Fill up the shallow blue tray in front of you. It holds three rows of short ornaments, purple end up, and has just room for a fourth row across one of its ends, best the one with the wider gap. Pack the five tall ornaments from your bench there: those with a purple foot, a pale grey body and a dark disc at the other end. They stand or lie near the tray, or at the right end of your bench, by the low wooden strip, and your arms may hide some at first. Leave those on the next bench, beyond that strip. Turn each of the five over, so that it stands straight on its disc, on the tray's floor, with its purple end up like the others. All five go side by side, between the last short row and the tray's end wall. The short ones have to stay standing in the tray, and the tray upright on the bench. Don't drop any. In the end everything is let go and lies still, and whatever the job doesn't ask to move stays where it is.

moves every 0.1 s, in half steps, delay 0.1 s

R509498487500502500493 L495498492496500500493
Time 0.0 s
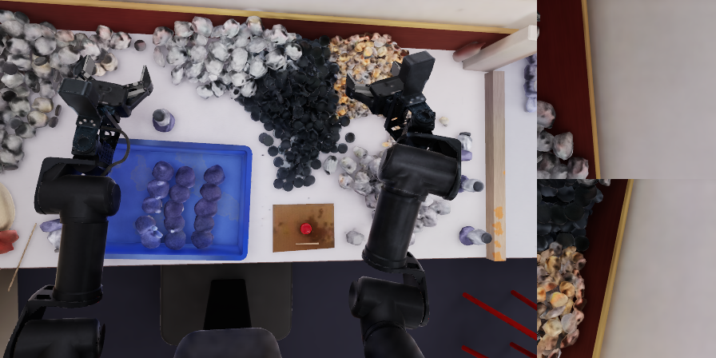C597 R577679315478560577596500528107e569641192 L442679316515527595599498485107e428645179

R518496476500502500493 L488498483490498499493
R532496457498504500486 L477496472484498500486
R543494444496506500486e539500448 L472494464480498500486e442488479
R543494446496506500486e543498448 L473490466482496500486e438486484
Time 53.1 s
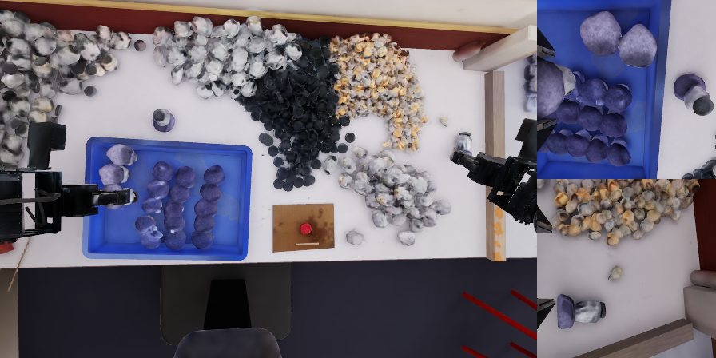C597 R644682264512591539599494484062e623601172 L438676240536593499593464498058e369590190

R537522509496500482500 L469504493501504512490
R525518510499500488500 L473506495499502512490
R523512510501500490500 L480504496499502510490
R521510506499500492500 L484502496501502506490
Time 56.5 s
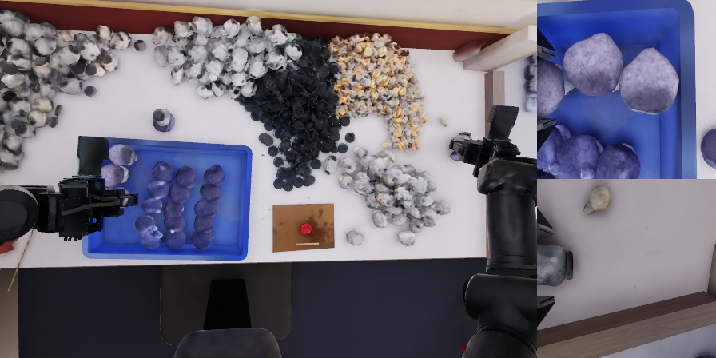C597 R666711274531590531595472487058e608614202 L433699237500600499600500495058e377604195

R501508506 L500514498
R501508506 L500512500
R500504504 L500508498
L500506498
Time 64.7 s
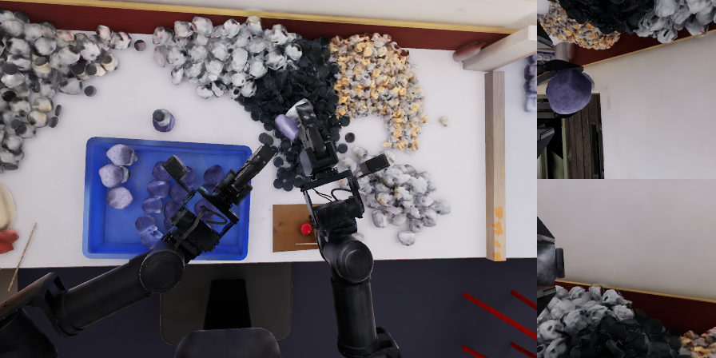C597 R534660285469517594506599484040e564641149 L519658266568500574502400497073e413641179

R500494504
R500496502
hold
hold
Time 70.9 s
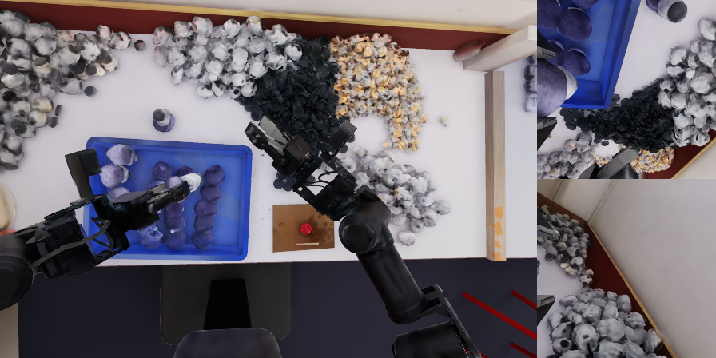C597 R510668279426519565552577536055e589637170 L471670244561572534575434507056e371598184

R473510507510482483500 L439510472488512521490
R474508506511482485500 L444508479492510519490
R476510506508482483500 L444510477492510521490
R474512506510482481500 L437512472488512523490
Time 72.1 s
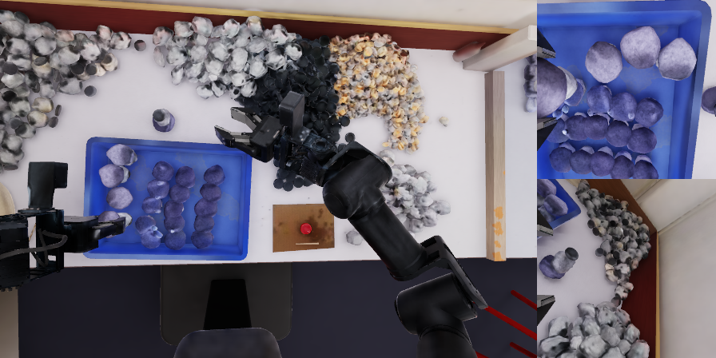C597 R494675280416538538553546571055e588634193 L435677226526597501596474497056e366581182

R465514507514474479500 L471504489495504511490
R459512510516472476500 L481502494497502506490
R459512512516474476500 L494502501
R457512508514472477500
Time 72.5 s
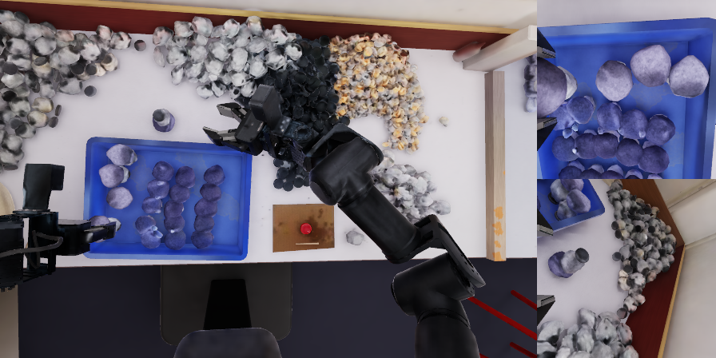C597 R487678281417549527545530584055e585631203 L431678223520598498598480495056e366581182

R459512508514472477500
R461510512516474476500
R465510509514478479500
R473506507509484485500
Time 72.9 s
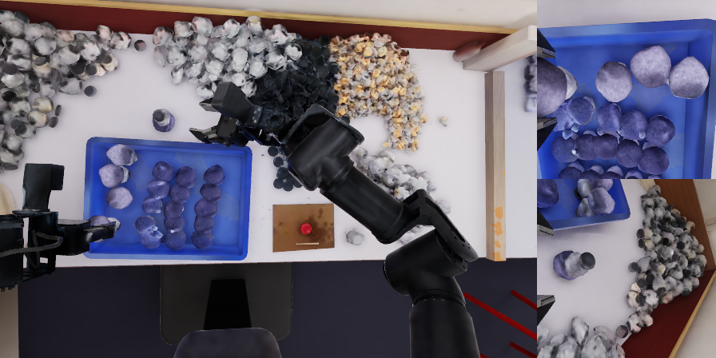C597 R479682282422561517532515594055e579628214 L431678223520598498598480495056e366581182

R478506506507486489500
R482506506507488489500
R484504504505490491500
R484504504505490491500
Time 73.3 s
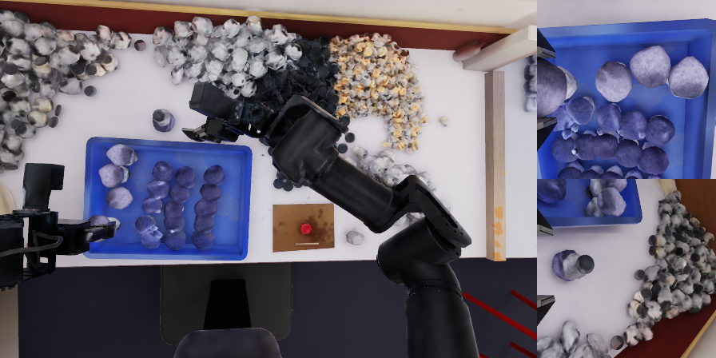C597 R475683283426566512523508597055e574625219 L431678224520598498598480495056e366581182

R488506503505492491500
R486504503505492493500
R488506503505492491500
R492502503504494496500
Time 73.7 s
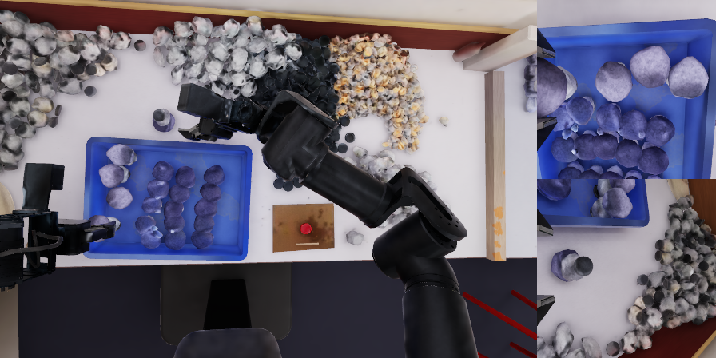C597 R473685283429570510517503598055e571624222 L431678224520598498598480495056e366581182

R494500503
hold
hold
hold
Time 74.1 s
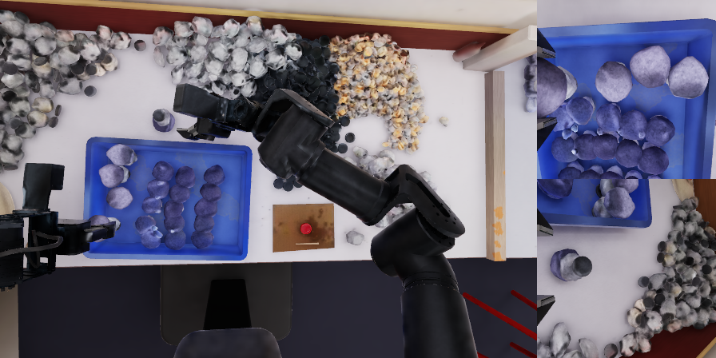C597 R472685283430571510516502599055e570623223 L431678224520598498598480495056e366581182

hold
R494506501 L490504501
R490512501 L482510502500500502490
R478524502500502500500 L478526500501500512490
R468536503 L482540498500502518490
R458546500 L499552492498500520490
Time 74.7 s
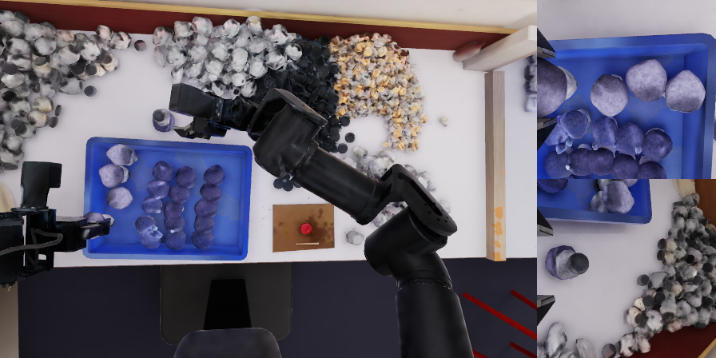C597 R469688284430571511516501599055e566624224 L427681225514599499599486494056e367583183

R458550502498502498500 L507554493500500522490
R472534501 L513536491499500512490
R476524500 L509532493
R478524504 L502536496500500504490
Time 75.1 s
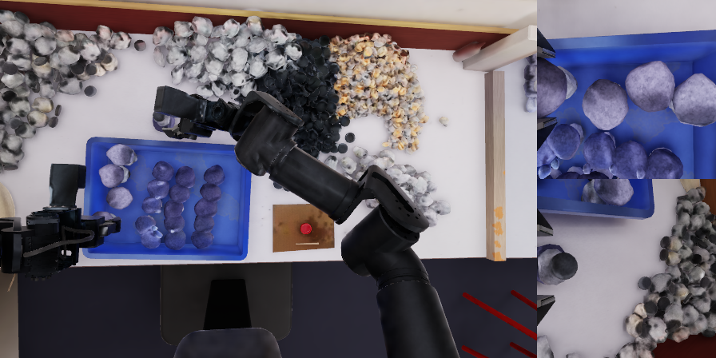C597 R462696285430571511517502599055e557625224 L427690225502600499600498494056e369593185

R478524500 L503536492
R484516502 L505526491498500502490
R488512503 L502520496
R490510503e487490509 L502520496
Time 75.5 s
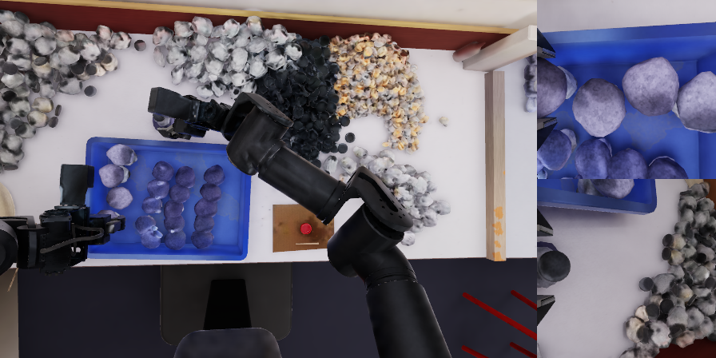C597 R458700285431571511517502599055e551625224 L428695224500600500600500494056e371597185

R490508501e489490509 L500518496
R494508505 L501516494
R492508503 L499516494
R492508501 L501516494
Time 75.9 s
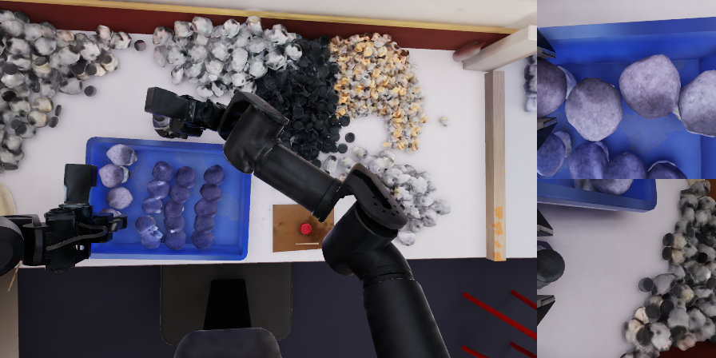C597 R456701286431571510517502599055e548624225 L428699225499600500600501494056e372599185

R492508503 L501514494
R496504502 L501508494
L501506494
L501506494
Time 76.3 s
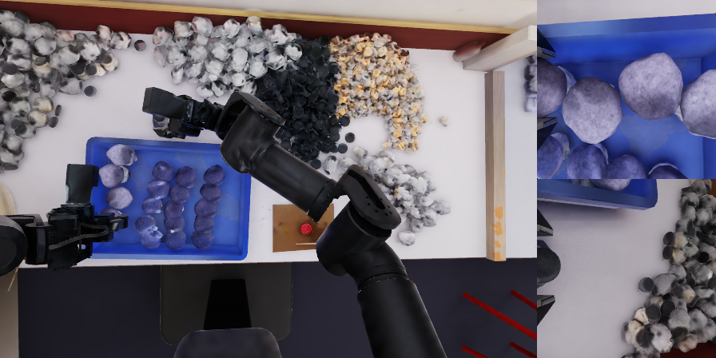C597 R455703286431571511517502599055e546623225 L428700225499600500600501494056e372600185

L501506494
L501506494
L501506494
L501506494
L501506494
L501506494
L501506494
L501506494
L501506494
L501506494
R500500500500500500493 L502504496
R500500500500500500493 L500500500
R500500500500500500486 L500500498498500500514
R500500500500500500486 L500502498498500500510
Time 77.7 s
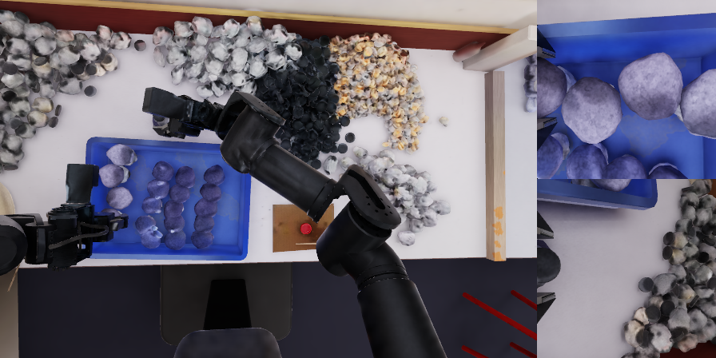C597 R455702286431571511517502599049e546623225 L428700225499600500600501494057e372600185

R500500500500500500486 L502502498500500500507
R500500500500500500486
R500500500500500500493
R500500500500500500493 L500500496
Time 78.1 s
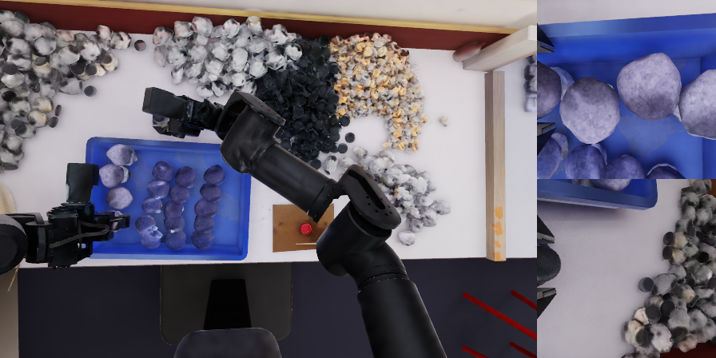C597 R455702286431571511517502599042e546623225 L428700225499600500600501494065e372600186

R500488500500500500493 L500488496
R500474500 L500476496
R498444502 L500454500500498496500
R498422504 L502436504501498494500
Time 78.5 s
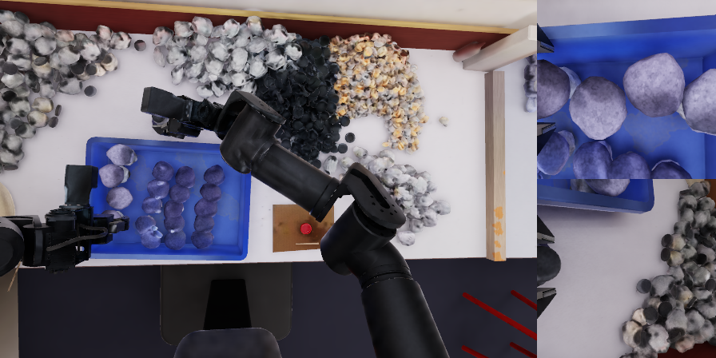C597 R455699285431572510517502599042e548623226 L428697223500600498600500494065e371598185

R500414504499502508490 L506434518505494487500
R502418502493504511490 L512440525504490478500
R510440499486506517490e539490508 L513448531503488472506
R510448497482508524490e538496500 L515454535505486469506
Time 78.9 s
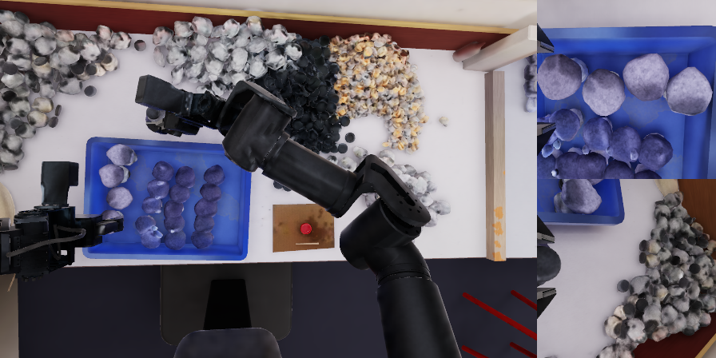C597 R455684284427568508518509598042e556622227 L431684226514599500599486499066e368588184

R522464500478510522490 L513456535505484467507
R517466492474508527490 L513456533505484467500
R515476491475510529490 L511460535505484469500
R517482490474510527490 L513466533505484467500
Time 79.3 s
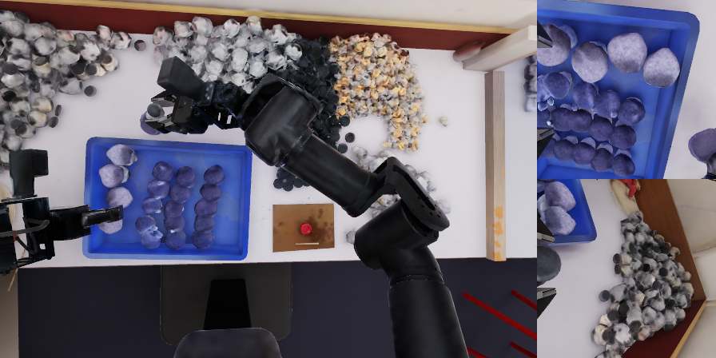C597 R458675283416554502520528594042e563622226 L436675232539592505592461509074e366579182

R517486488474510527490 L513476533505484467500
R517488490474510527490 L513484531503486468500
R517492488474510527490 L515490527503486468500
R517490490474510527490 L515492529503484468500
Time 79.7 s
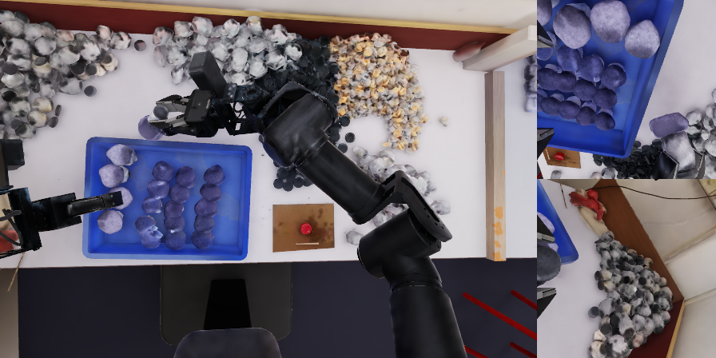C597 R461670281407536499518549585042e566626221 L440669239560579514577438516074e366577181

R517490490474510527490 L517492527501484466500
R517490490474510527490 L517492529503484466500
R517492490474510527490 L517492529503486466500
R517492490474510527490 L519492526501486466500
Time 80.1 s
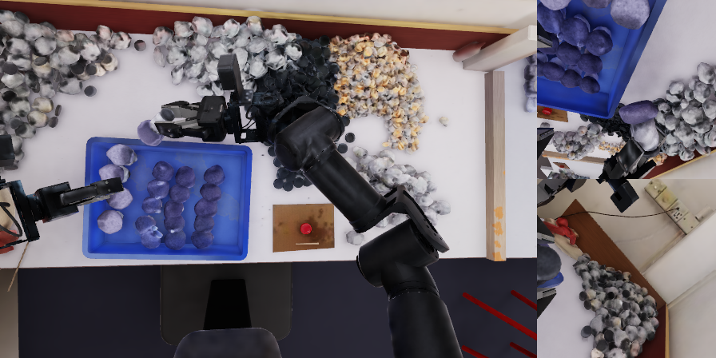C597 R464667279401517500511566574042e568630216 L444667246576560523556420521074e366580181

R517490490472510527490e508512479 L519492528501484466500
R517490490472510527490e508512479 L519492528503484466500
R519496488474508525490 L517492529503484466500
R517492488474508527490 L517492527503486466500
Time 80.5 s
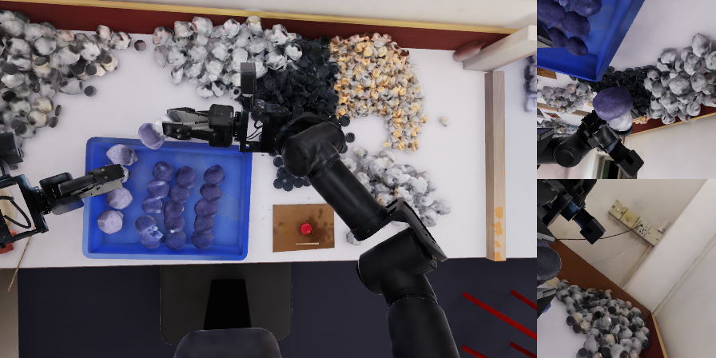C597 R467664277400499504502579561042e569632213 L448664251586541532534409524074e367587182

R515492489476510524490 L517492527503486468500
R511494489478508522490 L516494523501488472500
R509496491484504518490 L512496517500490480500
R508496495487504513490 L509496513500492484500
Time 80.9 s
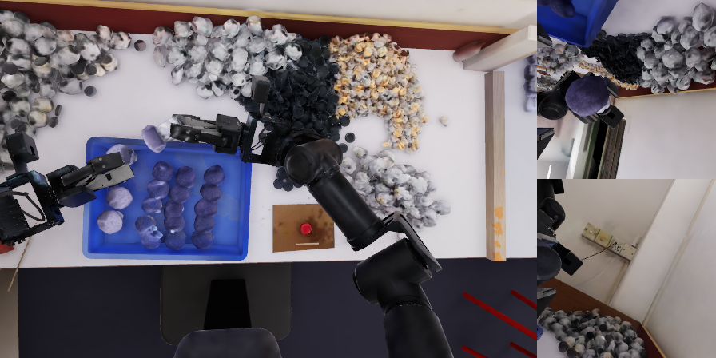C597 R470661275402482512489588546042e569635207 L452661257589517542507403524074e370596183

R508496495487506511490 L507496513500494484500
R505496493487504511490 L507498513501494486500
R505496493489504511490e505502493 L507498513501494486500
R504496498493502509490 L505498510501496490500
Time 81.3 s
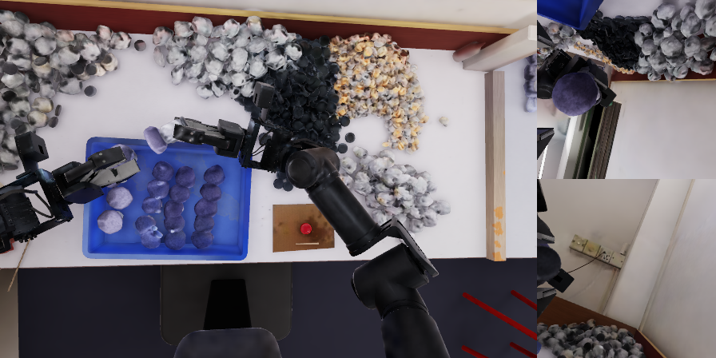C597 R472659274405474517482590539042e568637204 L454660260588507546496403523074e372600184

R503504494494500505490 L505498508501496490500
R504496498493502507490 L505496510501494488500
R504498498494502505490 L504498504499496494500
L500500500
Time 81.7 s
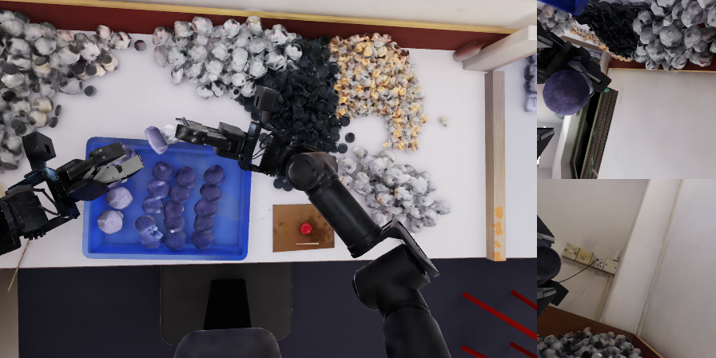C597 R472659274406471519478591535042e569637204 L455659262587500549488403522074e373604184

Le503508494
Le503508494
hold
hold
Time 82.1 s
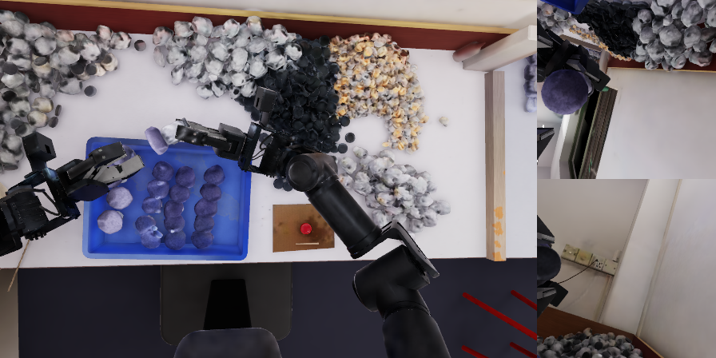C597 R472659274406470519478591535042e569637203 L455659262587500549487403523074e374604183

hold
hold
hold
hold
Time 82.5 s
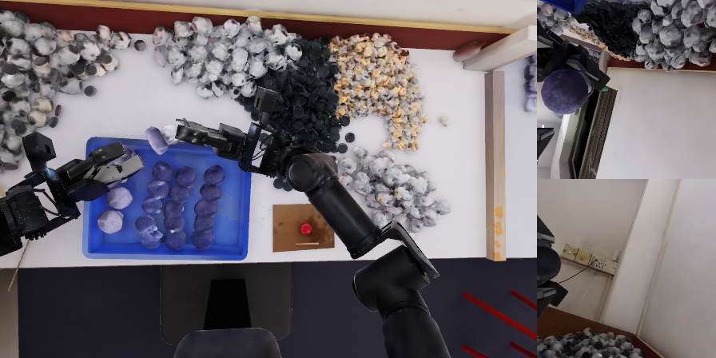C597 R472659274406470519478591535042e569637203 L455659262587500549487403522074e374605183

hold
hold
L507500505504500502500
L513498509508500503500
L526492520515500507500
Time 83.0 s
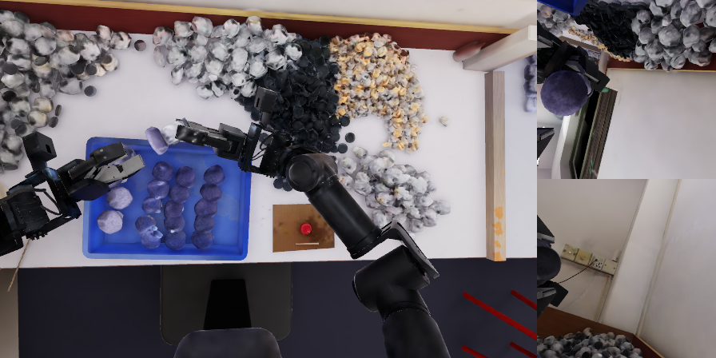C597 R472659274406470519478591535042e569637203 L455660262587500549489403521074e374605183

L533490525517500508500
L528488519513500505500
L521492514508500503500
L519494514508500501500
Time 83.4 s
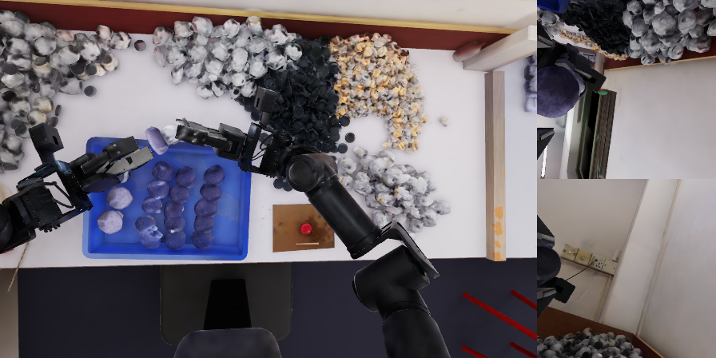C597 R472659274406470519478591535042e569637203 L460659266587501549494401512074e376608184

L519492514508500501500
L515494513506498501500
L513494511504500502500
L511496505
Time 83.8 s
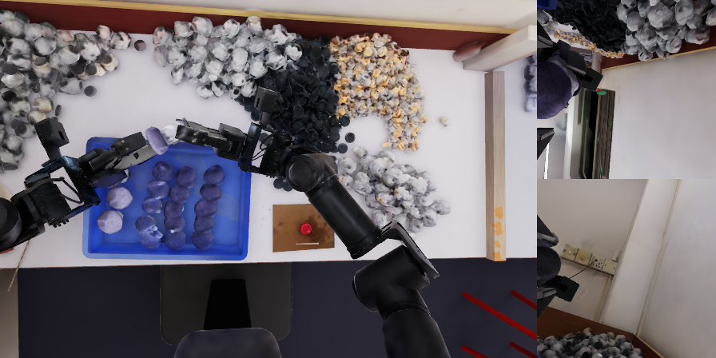C597 R472659274406470519478591535042e569637203 L464659268587500550495400508074e377610185

L511496507504500502500
L513498509
L511494507504500500500
L506494503504500500493
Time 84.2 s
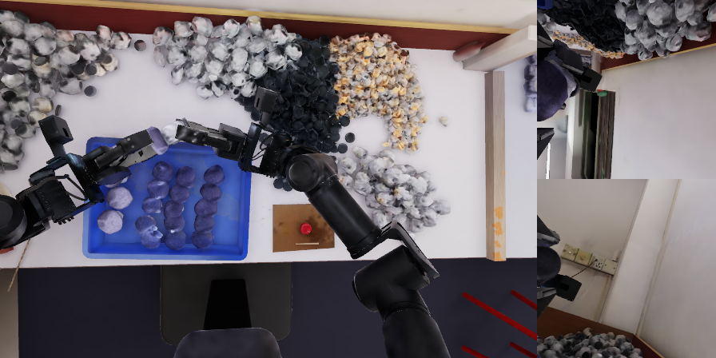C597 R472659274406470519478591535042e569637203 L466659269587500550497400506074e378611186

L502496502502500500493
L502496502500500500486
L502498502500500500486
L500496502500500500486
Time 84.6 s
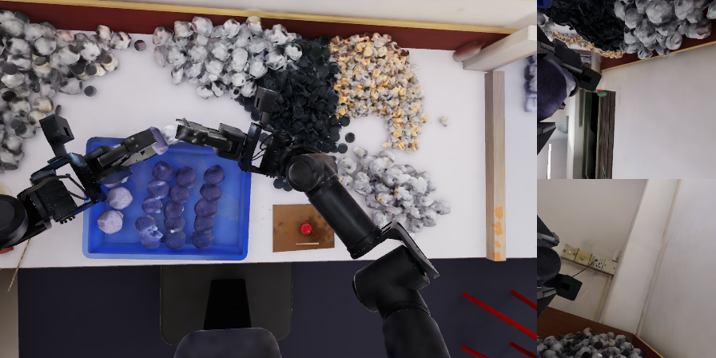C597 R472659274406470519478591535042e569637203 L466659269587500550497400505062e378611186

L500498502500500500486
L500500500500500500486
L500500500500500500493
L500500500500500500493
